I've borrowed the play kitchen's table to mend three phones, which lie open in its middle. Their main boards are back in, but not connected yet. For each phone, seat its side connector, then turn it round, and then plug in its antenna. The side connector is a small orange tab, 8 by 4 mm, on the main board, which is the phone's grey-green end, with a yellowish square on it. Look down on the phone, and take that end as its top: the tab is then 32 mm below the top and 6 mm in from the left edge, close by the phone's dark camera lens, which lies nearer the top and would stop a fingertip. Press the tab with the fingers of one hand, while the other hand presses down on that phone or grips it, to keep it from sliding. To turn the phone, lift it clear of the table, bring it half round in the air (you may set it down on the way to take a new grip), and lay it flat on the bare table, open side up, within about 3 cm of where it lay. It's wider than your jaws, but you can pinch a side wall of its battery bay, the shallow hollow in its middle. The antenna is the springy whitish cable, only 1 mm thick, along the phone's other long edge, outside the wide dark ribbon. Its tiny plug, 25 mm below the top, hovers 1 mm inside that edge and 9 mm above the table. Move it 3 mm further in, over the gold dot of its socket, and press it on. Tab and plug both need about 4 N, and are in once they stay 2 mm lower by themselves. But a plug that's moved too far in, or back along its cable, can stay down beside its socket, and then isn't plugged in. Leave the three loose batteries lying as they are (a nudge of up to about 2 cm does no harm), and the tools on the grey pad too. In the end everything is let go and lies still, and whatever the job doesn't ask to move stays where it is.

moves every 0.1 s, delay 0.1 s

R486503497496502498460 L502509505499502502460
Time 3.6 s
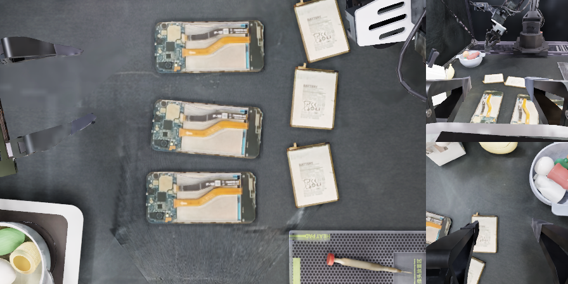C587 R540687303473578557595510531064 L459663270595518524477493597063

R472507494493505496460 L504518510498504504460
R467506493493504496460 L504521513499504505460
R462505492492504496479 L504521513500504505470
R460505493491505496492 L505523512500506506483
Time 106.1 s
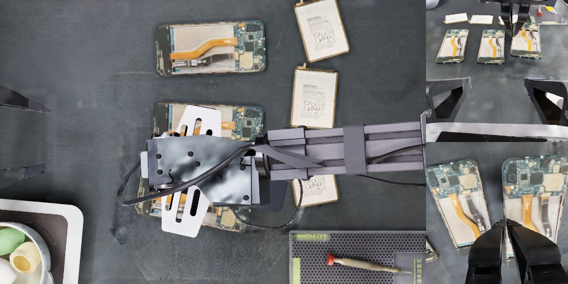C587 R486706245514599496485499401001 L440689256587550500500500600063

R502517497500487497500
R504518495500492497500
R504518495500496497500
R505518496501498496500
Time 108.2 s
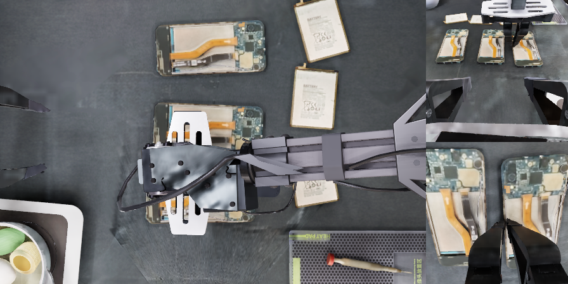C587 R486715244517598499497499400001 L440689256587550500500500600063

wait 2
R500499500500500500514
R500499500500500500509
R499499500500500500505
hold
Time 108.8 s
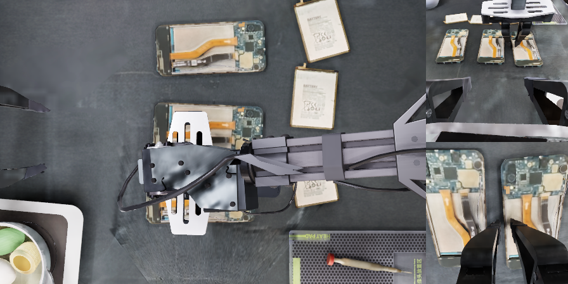C587 R487715244518598499497499400010 L440689256587550500500500600063

hold
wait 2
R499496500
R499492500
R498488500
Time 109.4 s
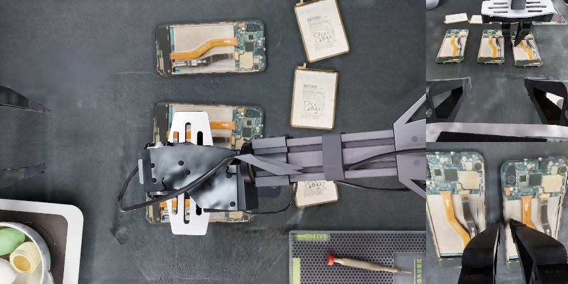C587 R487715244519598499497499400009 L440689256587550500500500600063

R496484500
R498482496500504502500
R500480492500508503500
R504483485500513503500
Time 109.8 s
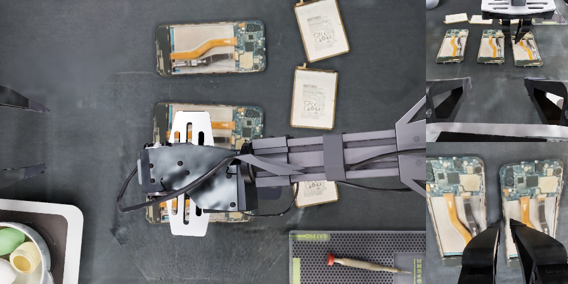C587 R487712243519598498492500400009 L440689256587550500500500600063

R508486479499517502500
R510490475499520501500
R510492475499521501500
R507493483503534500500
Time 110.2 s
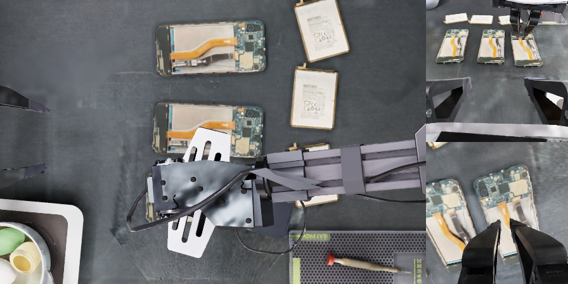C587 R491709236518598494468500405009 L440689256587550500500500600063

R503494492507547499500
R500494498509554498500
R500495500509555498500
R500495499509555498500
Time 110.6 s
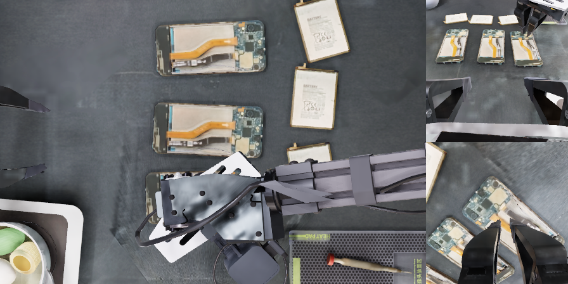C587 R492709235518598494416511446009 L440689256587550500500500600063

R499495498509554498500
R499495498509554498500
R498494498509554498500
R497494498509554498500
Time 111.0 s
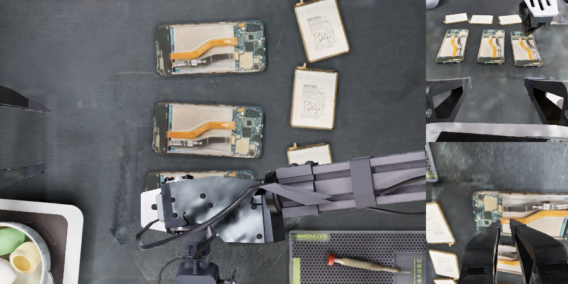C587 R494709235518598494403519518009 L440689256587550500500500600063

R496495499509555498500
R495496499509555499500
R496497498509554498500
R496498499509554498500
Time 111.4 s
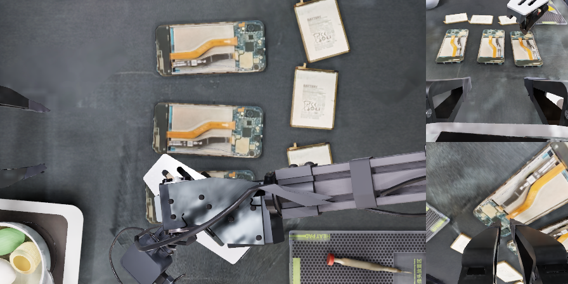C587 R494708235518598494442516580009 L440689256587550500500500600063

R496499499509554498500
R495500499509555498500
R495499500509555498500
R495499500509555498500
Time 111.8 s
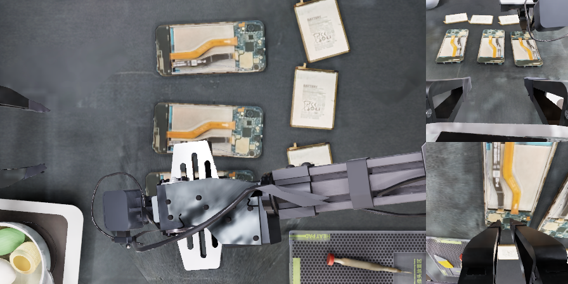C587 R495708234519598494510504599009 L440689256587550500500500600063

R495498501509555498500
R495498502509555498500
R495499503509555498500
R497499499510539499500
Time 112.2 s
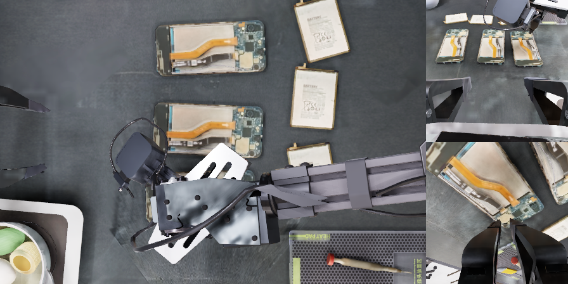C587 R495708232519598493573491568009 L440689256587550500500500600063

R500500496511524500500
R502500491512515500500
R504501486512511500500
R503500486511511499500
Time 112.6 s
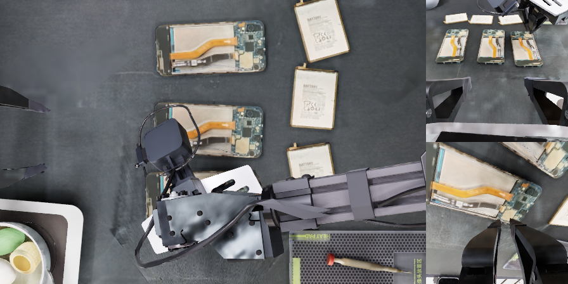C587 R496708229520598501588482543009 L440689256587550500500500600063

R503501488510510498500
R501500494508507499500
R500500496507506499500
R500500495506506499500
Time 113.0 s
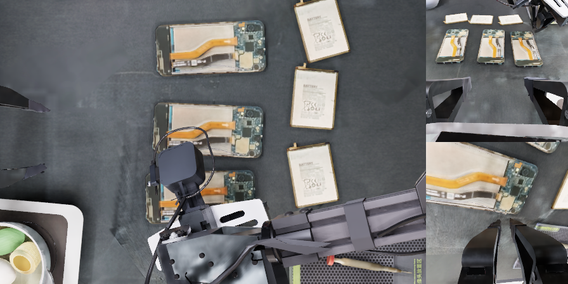C587 R498708226523597509592475531009 L440689256587550500500500600063

R500501495506507499500
R499501496504504499500
R498502497504503500500
R498504498504503500500
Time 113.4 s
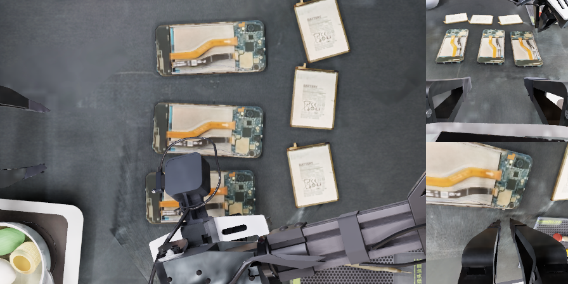C587 R499709224526596512593471523009 L440689256587550500500500600063

R498504498503503500500
R498502499
R497500500
R497499501
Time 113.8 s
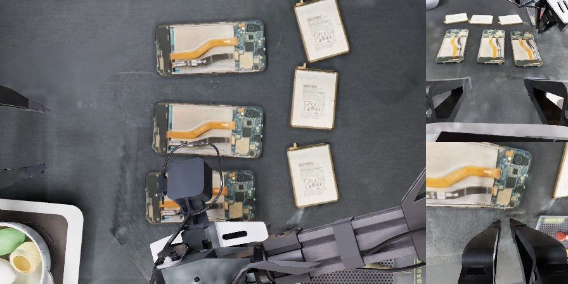C587 R499710223528595514593470520009 L440689256587550500500500600063

R497499501
R497499501
R497499501
R498499501
hold
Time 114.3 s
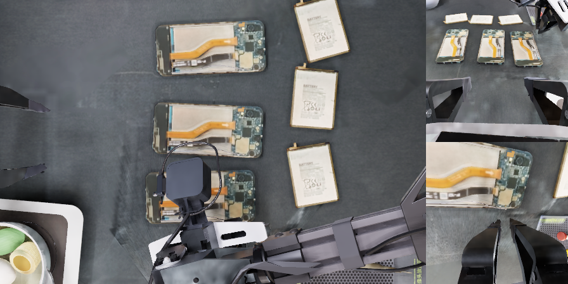C587 R498710223527595514593471520009 L440689256587550500500500600063

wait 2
R500502501
R500505503
R500506504500499500500
R500507504
R501507506
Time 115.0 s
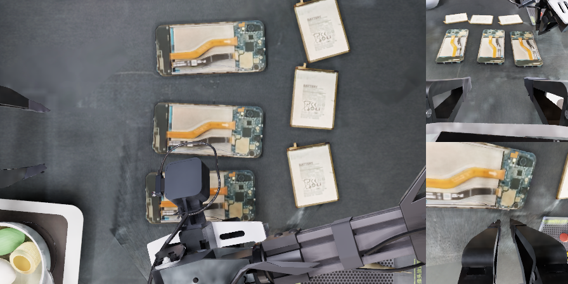C587 R498711223526596514594472520009 L440689256587550500500500600063

R502508507
R503506506
R503505506
R503503505
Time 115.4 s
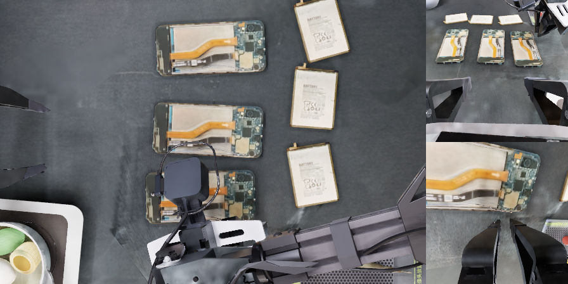C587 R497712224525596514594472521009 L440689256587550500500500600063

R502503505
R502503505
R503503505
R502502505
R501501503
hold
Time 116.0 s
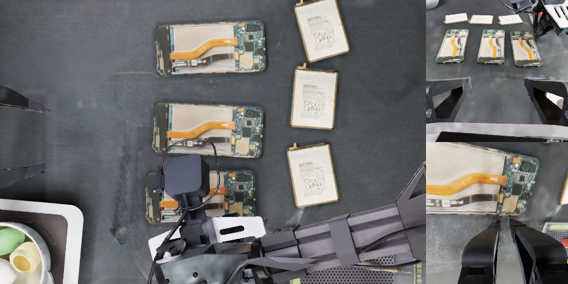C587 R498713225526595514593471521009 L440689256587550500500500600063

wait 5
R500500501
R500499501
R499499502
R499499502
R499499503
R499499503
R499499503
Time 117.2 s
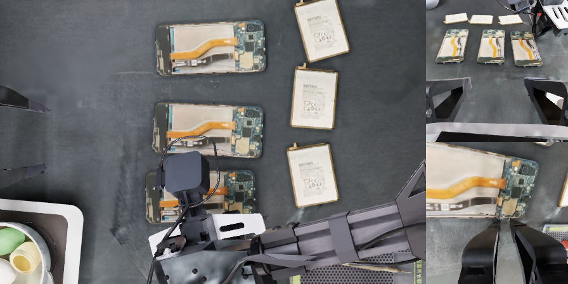C587 R498713226527595514593471521009 L440689256587550500500500600063

R499499503
R499499502
hold
hold
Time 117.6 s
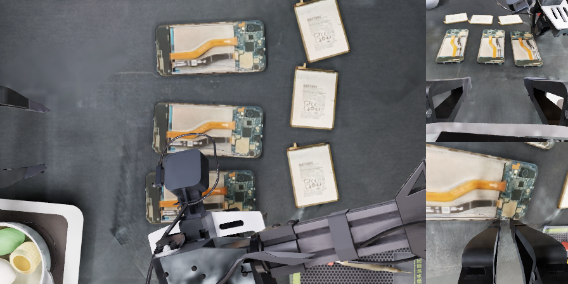C587 R498713227527595515593470521009 L440689256587550500500500600063

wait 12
R499499500500501500500
hold
R499499501
hold
R499500501
R500501501
R501502500
R501503500
R501502500
R501502501
hold
R501502501
R501502501
R501502500
hold
R501502501
R501502501
hold
R500502501499501503500
R500502501498500506500
R500503501498500507500
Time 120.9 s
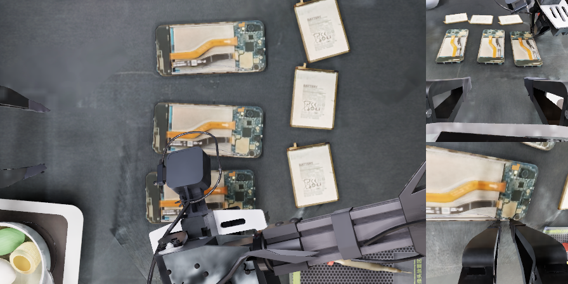C587 R498713226523596513594474521009 L440689256587550500500500600063

R500503501498500508500
R500503501499500508500
R500502502499500508500
R500503502499500508500
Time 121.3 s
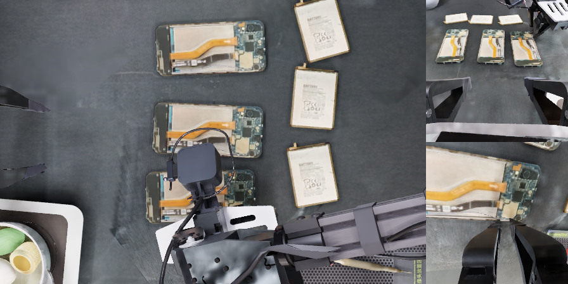C587 R498714227514599510597484521009 L440689256587550500500500600063

R500503501499499508500
R499503501499499508500
R500503501499499508500
R501504501499499505500
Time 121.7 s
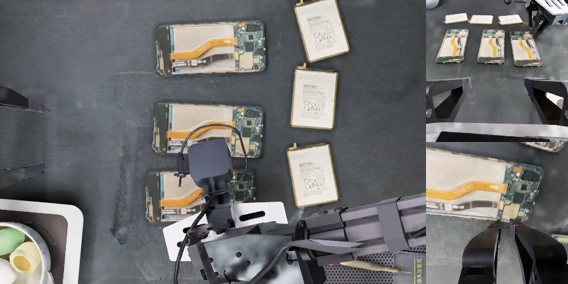C587 R497714227503600508598495521009 L440689256587550500500500600063

R501503500
R501503500
R501504500
R501503499
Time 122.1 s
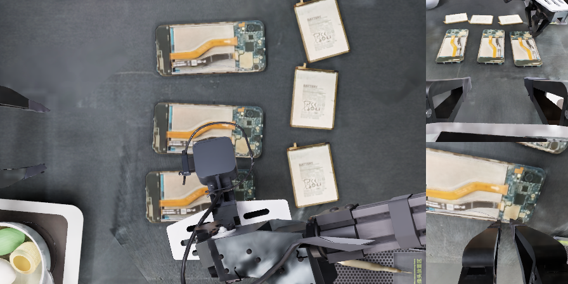C587 R497714227501600508598498521009 L440689256587550500500500600063

R502504499
R502504499
R501502499
R501502500
R501503499
R501502500
R500500500
R499499500
R499496499
R499493499
R498488499
R496483498
R495483498
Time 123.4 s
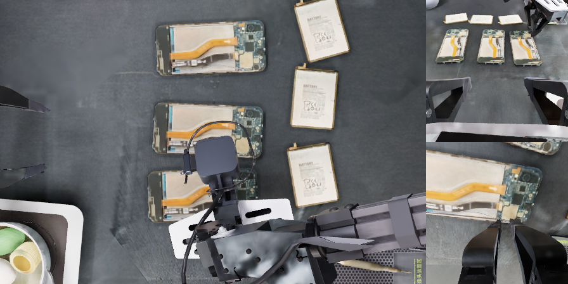C587 R499713228504600509598494521009 L440689256587550500500500600063

R493486497
R492487497499499503500
R492488497499500503500
R492488497499500503500
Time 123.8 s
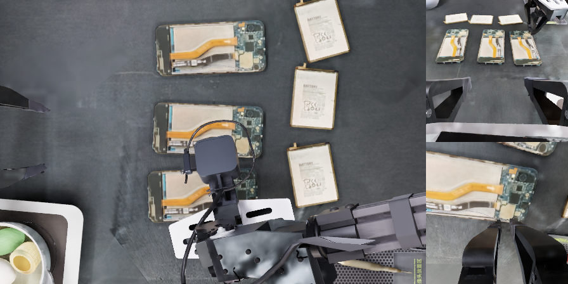C587 R499712228505599509598494521009 L440689256587550500500500600063

R492489497499500503500
R494490497499500503500
R496494498
R498497499
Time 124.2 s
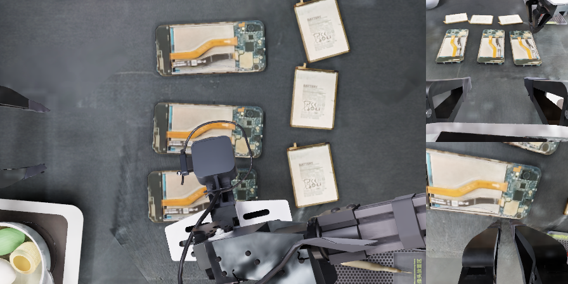C587 R497710228502600508598496521009 L440689256587550500500500600063

hold
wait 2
R503489500
R506479500
R519475503499499500540
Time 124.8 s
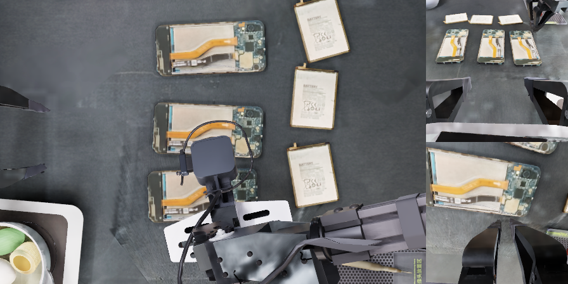C587 R498706227501600508598497521009 L440689256587550500500500600063

R530478506499499499540
R539484508499500499540
R542489509499500498522
R537494507499500498509
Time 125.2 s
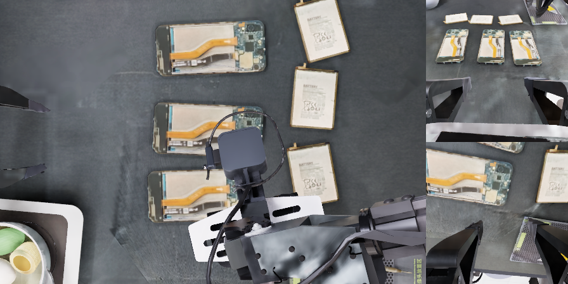C587 R508697230500600506598499521062 L440689256587550500500500600063

R537495507499500498500
R540495508498499498500
R536496507
R536496508
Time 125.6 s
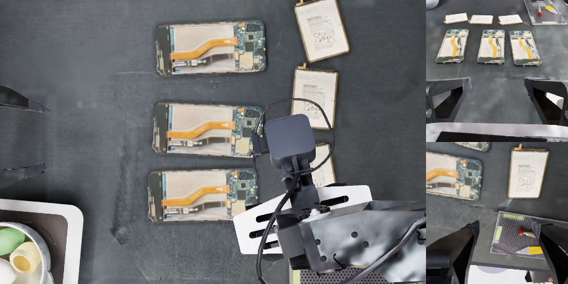C587 R519692232499600503598501522063 L440689256587550500500500600063

R540496509499500498500
R537498508
R537498508
R537499509499500497500
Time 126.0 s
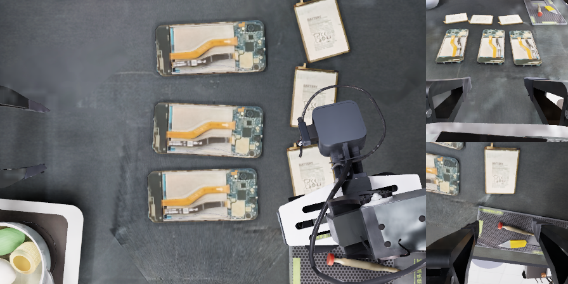C587 R530688234497600501598502522063 L440689256587550500500500600063

R536498508499500497500
R525503506500500496500
R521505505500500496500
R521506505500500496500
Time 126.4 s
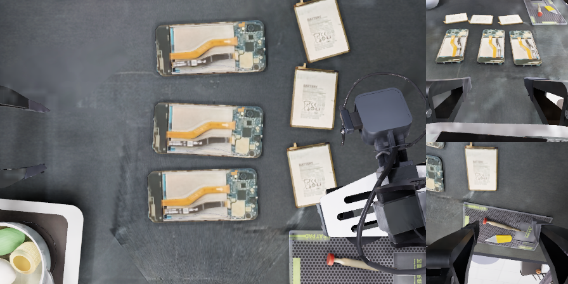C587 R539684236496600499598504522063 L440689256587550500500500600063

R520505505500500496500
R519506505500500495500
R516507504501500495500
R514508504501500496500
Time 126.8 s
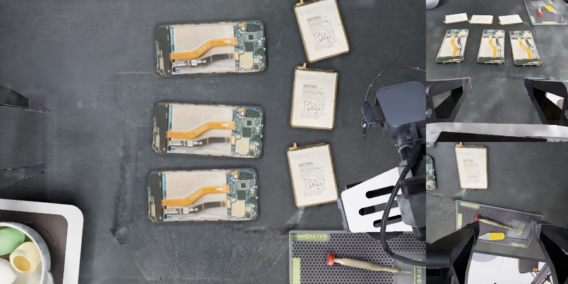C587 R543683237496600498598504522063 L440689256587550500500500600063

R514508503501500496500
R513508503501500495500
R513508503501500495500
R511509502501500495500
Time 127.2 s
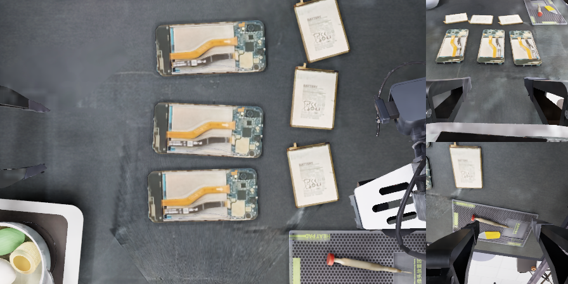C587 R546682237496600498598504522063 L440689256587550500500500600063

R508510502501500496500
R507511502501500495500
R506511501501500495500
R505511502501500495500
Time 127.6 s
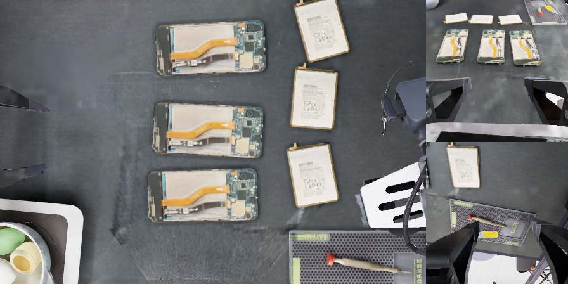C587 R547681237496600498598504522063 L440689256587550500500500600063

R505511502501500495500
R504509501501500496500
R503505501
R501503501
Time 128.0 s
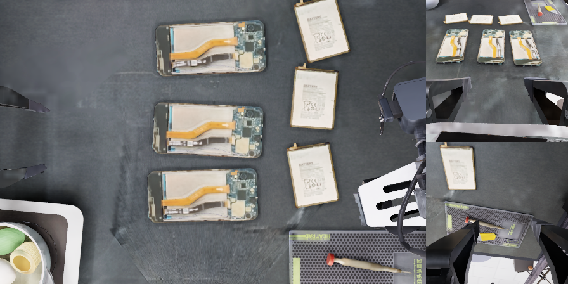C587 R548684238499600499598501522063 L440689256587550500500500600063

hold
hold
hold
hold
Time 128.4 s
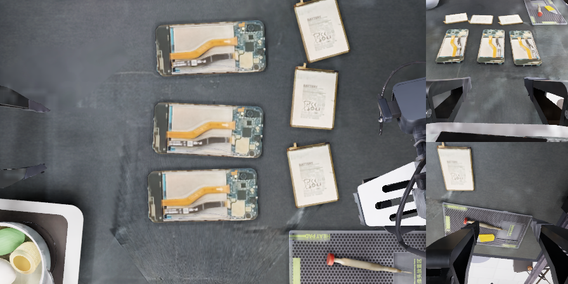C587 R548684238500600499598500522063 L440689256587550500500500600063

hold
hold
hold
hold
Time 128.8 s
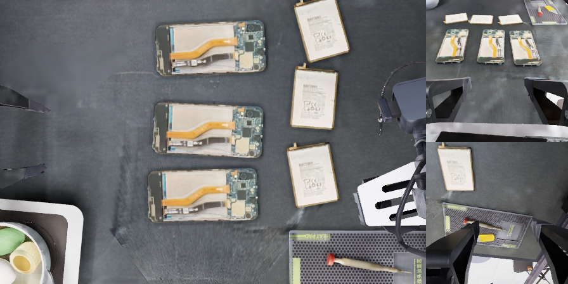C587 R548684238500600499598500522063 L440689256587550500500500600063

hold
hold
hold
hold
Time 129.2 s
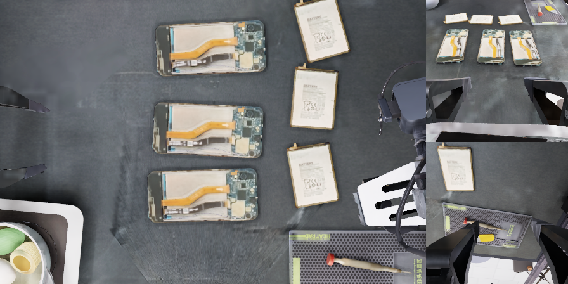C587 R548684238500600499598500522063 L440689256587550500500500600063

hold
hold
